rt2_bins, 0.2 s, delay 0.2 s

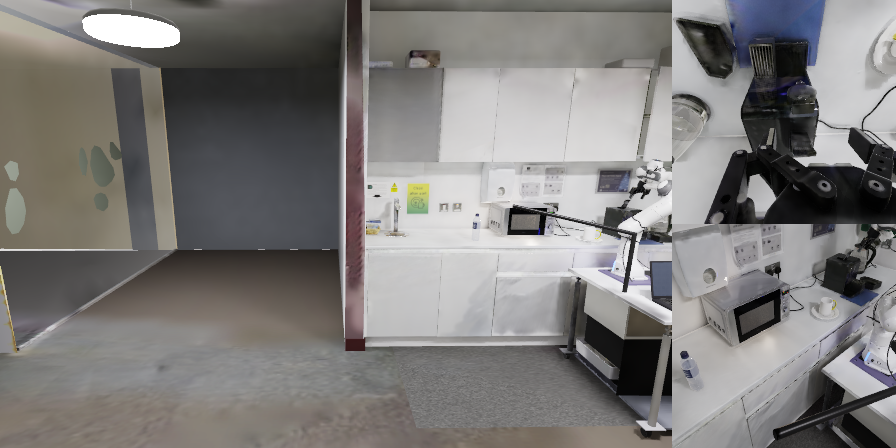R -324 -422 345, 2 -38 -92, 100 4 1, 87. Camera 2028 2629 789, 2 -98 -21, -100 -2 0

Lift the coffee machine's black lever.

0 128 128 128 128 128 128 0
